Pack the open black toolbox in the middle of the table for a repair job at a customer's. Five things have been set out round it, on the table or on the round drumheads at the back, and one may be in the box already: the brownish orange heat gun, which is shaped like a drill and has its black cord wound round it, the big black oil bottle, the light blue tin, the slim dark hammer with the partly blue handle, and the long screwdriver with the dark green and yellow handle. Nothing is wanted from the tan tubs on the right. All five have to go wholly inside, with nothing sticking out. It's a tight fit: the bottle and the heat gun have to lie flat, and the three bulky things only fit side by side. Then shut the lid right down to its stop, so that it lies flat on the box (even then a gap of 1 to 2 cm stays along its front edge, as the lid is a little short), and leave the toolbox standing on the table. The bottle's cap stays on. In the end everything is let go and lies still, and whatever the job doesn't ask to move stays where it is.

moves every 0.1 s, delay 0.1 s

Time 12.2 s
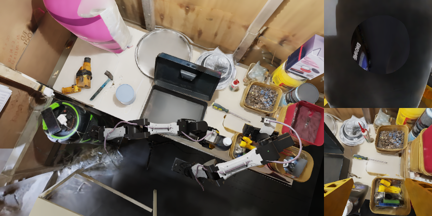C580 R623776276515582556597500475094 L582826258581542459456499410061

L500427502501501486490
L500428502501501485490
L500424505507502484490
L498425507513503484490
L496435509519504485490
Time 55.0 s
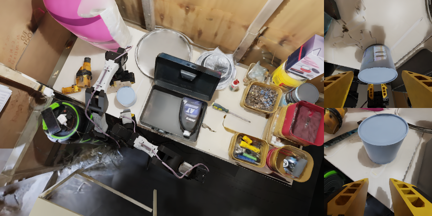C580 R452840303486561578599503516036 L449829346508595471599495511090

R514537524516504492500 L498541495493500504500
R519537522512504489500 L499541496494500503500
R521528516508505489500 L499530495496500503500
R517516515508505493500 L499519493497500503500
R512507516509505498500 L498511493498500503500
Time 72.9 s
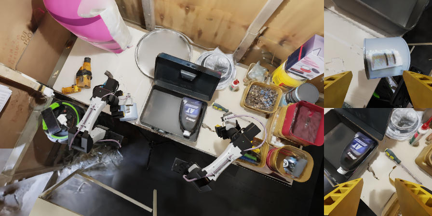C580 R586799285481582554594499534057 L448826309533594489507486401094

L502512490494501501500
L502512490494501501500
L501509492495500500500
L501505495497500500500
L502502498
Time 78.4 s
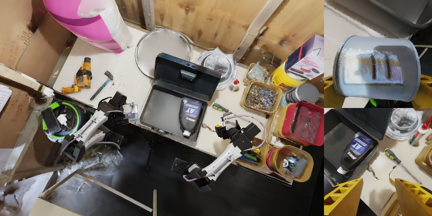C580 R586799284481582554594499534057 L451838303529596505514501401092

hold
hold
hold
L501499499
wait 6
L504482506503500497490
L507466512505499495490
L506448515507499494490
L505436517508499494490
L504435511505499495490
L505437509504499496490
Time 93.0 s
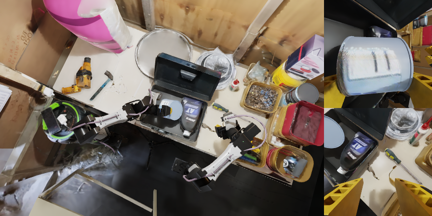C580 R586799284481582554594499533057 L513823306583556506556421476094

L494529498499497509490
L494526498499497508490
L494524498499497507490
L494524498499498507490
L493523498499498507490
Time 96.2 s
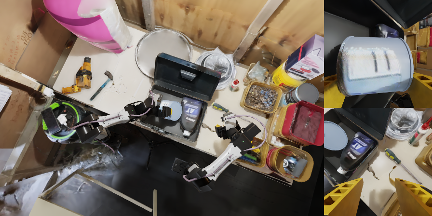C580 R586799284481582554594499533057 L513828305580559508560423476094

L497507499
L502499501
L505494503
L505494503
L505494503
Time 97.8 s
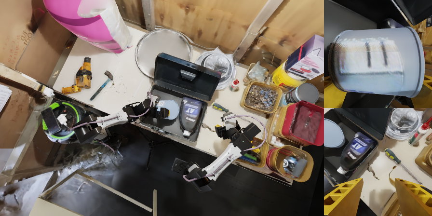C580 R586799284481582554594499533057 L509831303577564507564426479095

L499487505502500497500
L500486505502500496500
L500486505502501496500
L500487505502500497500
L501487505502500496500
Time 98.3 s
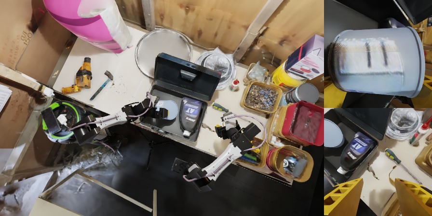C580 R586799284481582554594499533057 L507831303576565506564426479095

L503487504502500496500
L504487504502500496500
L505488503502500496500
L505488503502500496500
L505488502502500496500
L505489502502501497500
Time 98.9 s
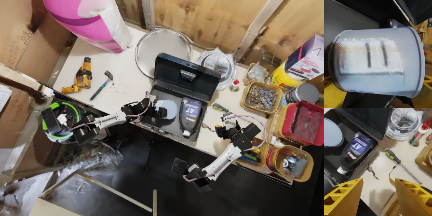C580 R586799284481582554594499533057 L507831304576565507565427479095

L505490501502501497500
L504496501
L504499501
L503499501
L503500501
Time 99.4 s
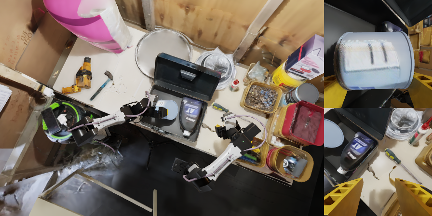C580 R586799284481582554594499533057 L507828304578562508562425477095

L502501500
L501503499
L500504499
L500505499
L499505499
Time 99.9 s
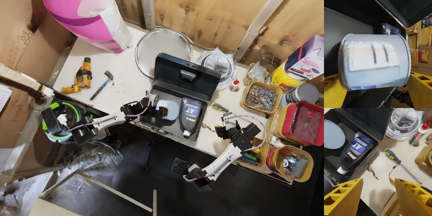C580 R586799284481582554594499533057 L508827305578562508562425477095

L499504499
L499502499
L499502499
L499502499
L502501499
L504501499
L507502500
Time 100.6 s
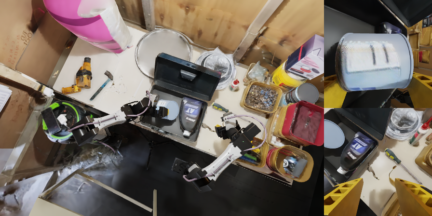C580 R586799284481582554594499533057 L508828305578562507562425477095

L509501500501500501500
L507501500501499502500
L506500500
L504502499502499502500
L503505499502499502500
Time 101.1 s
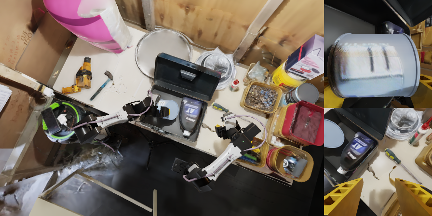C580 R586799284481582554594499533057 L510830305577564507563426477095

L502504499502499502500
L501502500
hold
hold
hold
hold
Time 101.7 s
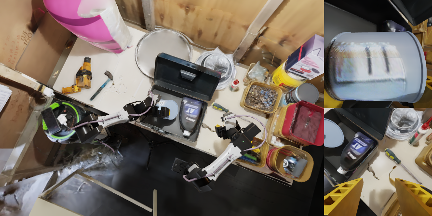C580 R586799284481582554594499533057 L510831305576565507565427477095

hold
hold
L501498500
hold
L501498500
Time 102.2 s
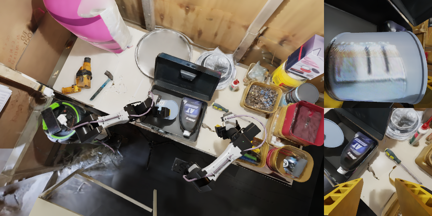C580 R586799284481582554594499533057 L510831305575565508565428477095

L501498500
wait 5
L498499500
L497499500
L494497499
L492495499
L490491500
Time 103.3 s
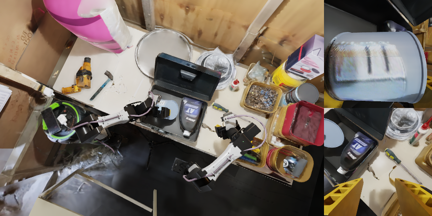C580 R586799284481582554594499533057 L510831305575566508566428477095

L488488500
L487486499
L485486499
L484488499
L484489499
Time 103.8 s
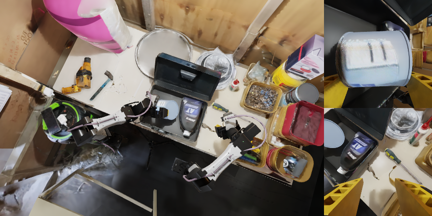C580 R586799284481582554594499533057 L507827304575566509566429476095

L484491498
L484492498
L485492497
L485492497
L485492497
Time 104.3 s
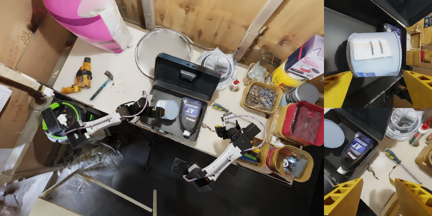C580 R586799284481582554594499533057 L502823304575565510566429476095

L485491497
L485489497
L489484497500501497500
L488483497
L488482497
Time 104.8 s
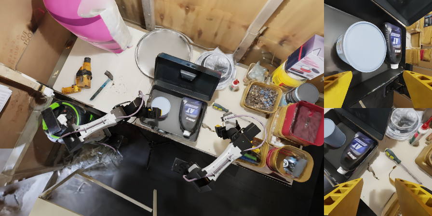C580 R586799284481582554594499533057 L497819302574567509567429477095

L489479497
L490478497
L494484499
L496491500
L497497500
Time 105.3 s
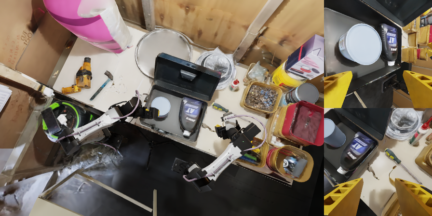C580 R586799284481582554594499533057 L494813302575566509566429476095

L496498499
L497498499
L497498500
L498498500
L498499499
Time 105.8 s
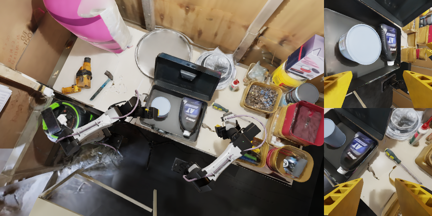C580 R586799284481582554594499533057 L494812302575565509565428476095

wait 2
L499502500
L499502500
L499502500
L499502500
L499502500
L500502500
L500502500
L503500501503502502479
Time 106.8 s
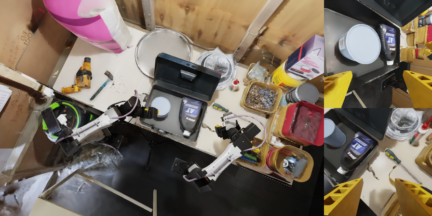C580 R586799284481582554594499533057 L494812301576565509565428476095

L506498503507504504479
L508500503510506509490
L510501504512507514500
L509505503514509518500
L507507504515509519500
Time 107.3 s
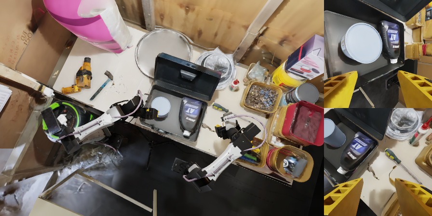C580 R586799284481582554594499533057 L494813300569572507570436468074

L506508505516509519500
L505508505516509520500
L504509506516509521500
L504510506516509521500
L503510506516509521500
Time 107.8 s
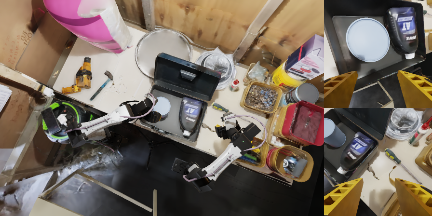C580 R586799284481582554594499533057 L495817299548587509578462450074

L502510506516509521500
L500510506516509521500
L497510506515509522500
L494521505511506518500
L492531504508503514500
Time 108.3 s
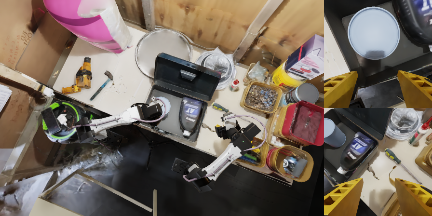C580 R586799284481582554594499533057 L493822297524596515576492436074

L491530503505501510500
L496538503504501507500
L504542506504500503500
L510536510504500502500
L512528512504500503500
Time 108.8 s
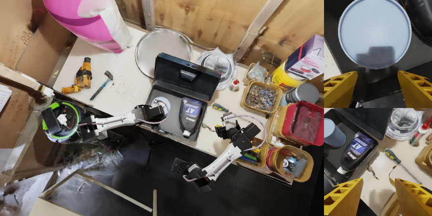C580 R586799284481582554594499533057 L494832299521596519575497434074

L518517515504500502500
L523511518503500502500
L520504516503499501500
L524500517504499499500
L523500515504500499500
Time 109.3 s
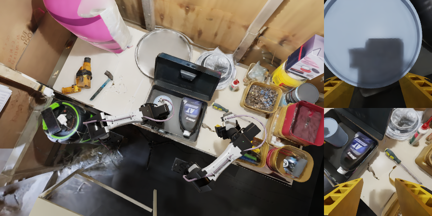C580 R586799284481582554594499533057 L500837302520596519575498433074

L523501515503500500500
L520503514503499501500
L518503513
L515504511
L512504510
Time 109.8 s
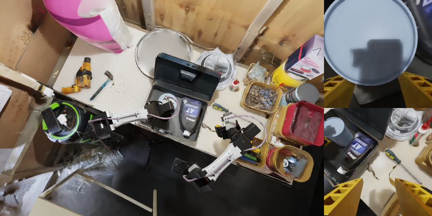C580 R586799284481582554594499533057 L508836306521596520575498433074

L509504509
L509504509
L509505509
L511505509
L508505508
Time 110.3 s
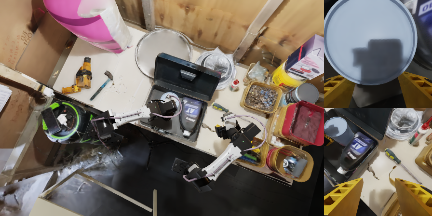C580 R586799284481582554594499533057 L511836307521596520575498434074

L506506507
L504506506
L504505506
L504506506
L504506505
L502505505
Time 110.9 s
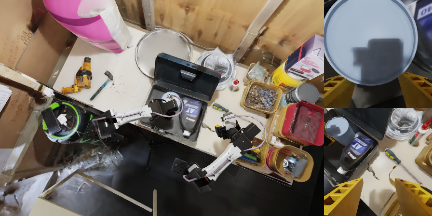C580 R586799284481582554594499533057 L512837308521596521575498434074

L501502504
L502500503
L502499502
L501499502
L501499501
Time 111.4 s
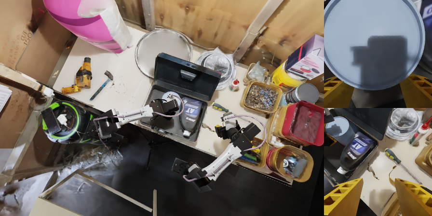C580 R586799284481582554594499533057 L512838309519596522575500434074

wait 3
L501488496501500497500
L502478493501500494500
L497459490501500495500
L490441489501500496500
L479442494500498496500
L471455500500496496500
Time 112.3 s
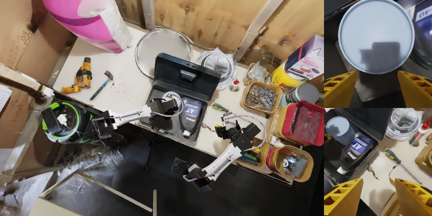C580 R586799284481582554594499533057 L510829308519596522575501434074

L460472503499494499500
L465484503498495500500
L461493503497495502500
L455501503496495503500
L448504505495494504500
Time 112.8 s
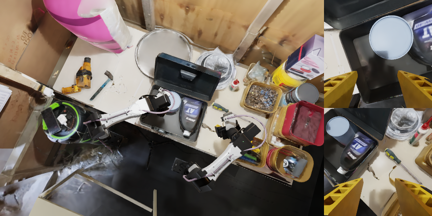C580 R586799284481582554594499533057 L500818312520595525580499440074

L458502501495497502500
L460501500495498501521
L458502500495498501521
L452503502495496502510
L462503498495498501500
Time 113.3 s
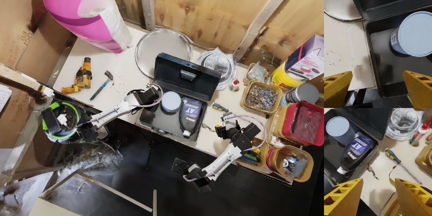C580 R586799284481582554594499533057 L484818319516595526585500448093

L463503498495498501500
L460505498494498501500
L454505500494497501500
L465504496494499501500
L466504495494500500500
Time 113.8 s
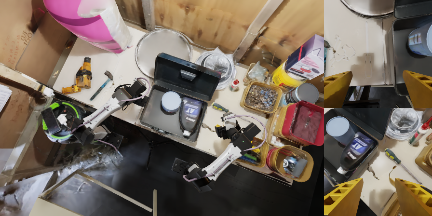C580 R586799284481582554594499533057 L469817326512596526590500456093

L464505496494499500500
L456505499494498500500
L467504495495500500500
L468505494494500500500
L466506494494500500500
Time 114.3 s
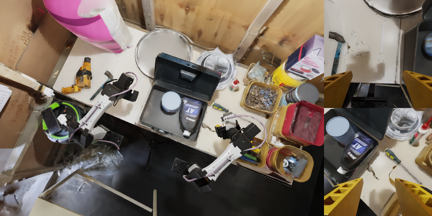C580 R586799284481582554594499533057 L454816331509596525593501463093

L460506498494498500500
L471505494494500499500
L472505494494500499500
L470504496494500498500
L464503500495498498500
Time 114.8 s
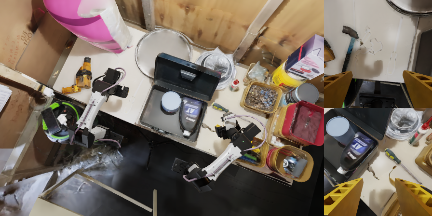C580 R586799284481582554594499533057 L439816335505597523595502470093

L475502498496500498500
L477502500496501497500
L475501503495500497500
L468501507495498497500
L479500504496500497500
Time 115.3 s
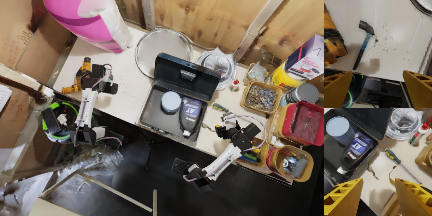C580 R586799284481582554594499533057 L423817339502598520598502478093

L479500504497500497500
L476499506497499496500
L469500508497497496500
L479501505497499496500
L480500505497500496500
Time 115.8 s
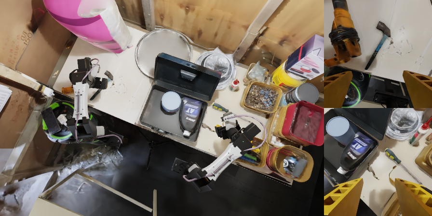C580 R586799284481582554594499533057 L409817344500598518599503486093

L477499506497499496500
L470499509497497496500
L480501505497498496500
L481503505497498496500
L482504504497498496500
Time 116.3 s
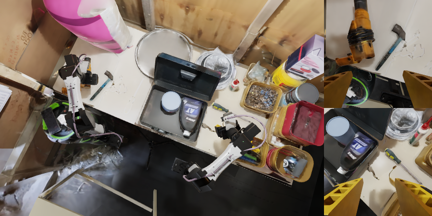C580 R586799284481582554594499533057 L395816349498599516600503492093

L479504504496497496500
L484505502496498495500
L492503501497500496500
L496504500499501496500
L498505500499501496500
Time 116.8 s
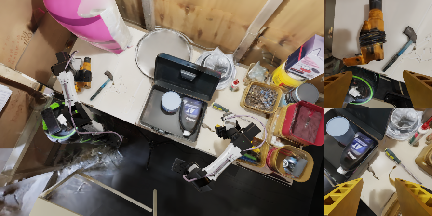C580 R586799284481582554594499533057 L386817352497599512600503497093

L497507501499501496500
L498507503500501496500
L499506503500501496500
L499505503501501496500
L499505503501501496500
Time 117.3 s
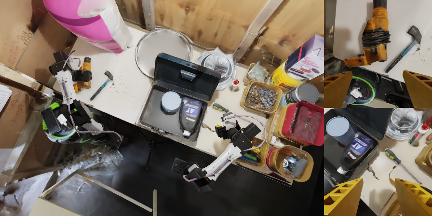C580 R586799284481582554594499533057 L383819352498599511600503497093

L500504503501501496500
L503503502500502496500
L505502502501502496500
L506501501501501496500
L507501500501501496500
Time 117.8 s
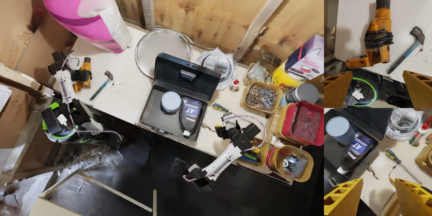C580 R586799284481582554594499533057 L381820353497599512600503496093

L507501500500501495500
L507501500500501495500
L506501500500501496500
L505501498500500497500
L503501498
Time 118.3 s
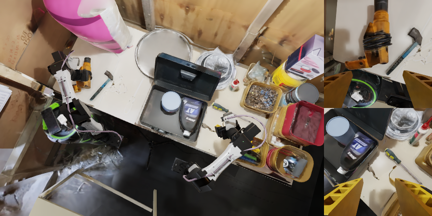C580 R586799284481582554594499533057 L382820354500599513600501496093

L502502498
L501502497
L501501498
L501501498
L501501498
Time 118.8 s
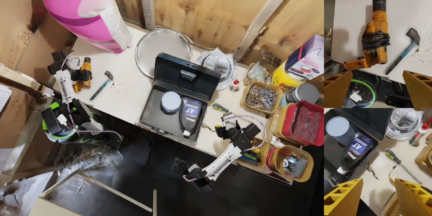C580 R586799284481582554594499533057 L382820354501599513600500496094

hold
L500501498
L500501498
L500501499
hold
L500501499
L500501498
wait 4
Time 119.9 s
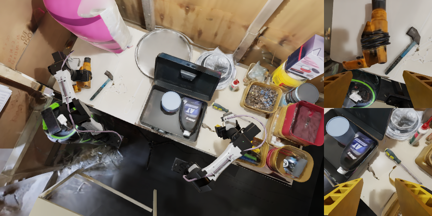C580 R586799284481582554594499533057 L382821353501599512600499496094

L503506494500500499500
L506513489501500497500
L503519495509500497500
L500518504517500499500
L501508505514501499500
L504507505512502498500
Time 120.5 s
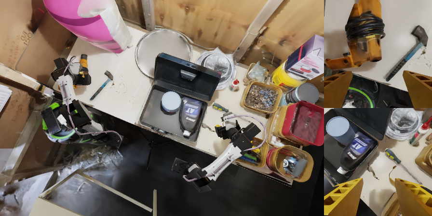C580 R586799284481582554594499533057 L382831351503598518600498498094

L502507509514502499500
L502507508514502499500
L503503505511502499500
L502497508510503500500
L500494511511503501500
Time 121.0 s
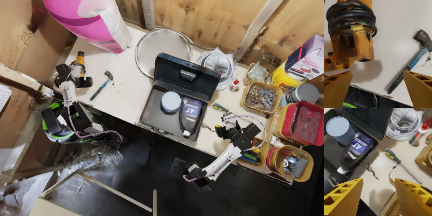C580 R586799284481582554594499533057 L382837353503595531600497498094

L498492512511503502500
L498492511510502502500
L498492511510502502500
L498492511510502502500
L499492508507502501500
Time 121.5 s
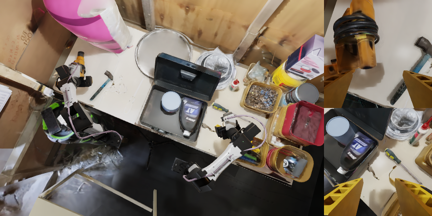C580 R586799284481582554594499533057 L381838357501591540600499498094

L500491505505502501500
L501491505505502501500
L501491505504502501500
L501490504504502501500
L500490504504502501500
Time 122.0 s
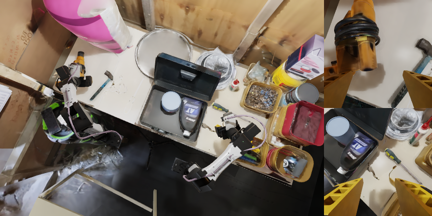C580 R586799284481582554594499533057 L381838357501591542600500498094

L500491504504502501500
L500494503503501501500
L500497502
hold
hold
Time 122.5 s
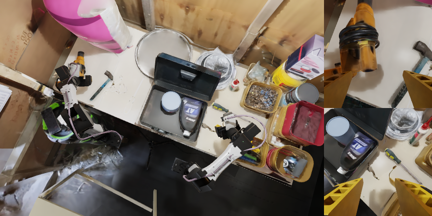C580 R586799284481582554594499533057 L381836358501589545600500496094

hold
L492497508
L484494515501500501500
L484494516
L483500517
L485506515
L484507515497500498500
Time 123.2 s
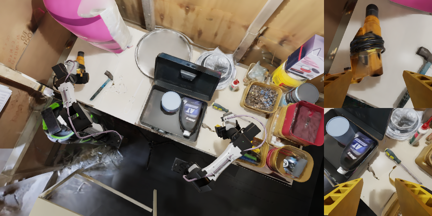C580 R586799284481582554594499533057 L376833363499588548600503496094

L487506511497500498500
L489506511
L490507510
L491508510
L491509509497500498500
